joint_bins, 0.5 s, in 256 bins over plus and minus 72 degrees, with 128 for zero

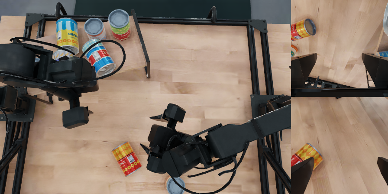R joints 24 100 71 -23 33 29, -94 -19 174, 29 70 -65, 95 -31 8, 78. L joints 2 79 76 -67 3 -14, -9 158 220, -6 -33 -94, 97 22 -13, 79. Camera -154 -8 846, 24 0 -97, 3 -100 0

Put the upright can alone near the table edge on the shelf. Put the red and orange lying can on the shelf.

145 123 109 136 112 121 255 110 155 130 147 134 173 254
